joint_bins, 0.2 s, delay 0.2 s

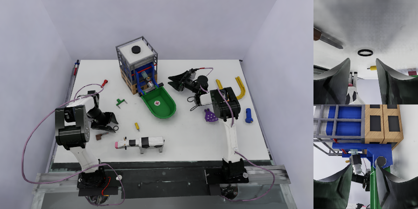R joints 11 144 80 63 -43 90, 532 -62 99, 58 81 0, 1 0 -100, 41. L joints 5 104 59 -52 14 -71, 268 262 23, -8 -26 -96, 97 -22 -2, 46. Camera -169 60 981, 52 -3 -86, -3 -100 2

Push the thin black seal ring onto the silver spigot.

128 128 128 128 128 128 114 128 128 127 130 128 128 128
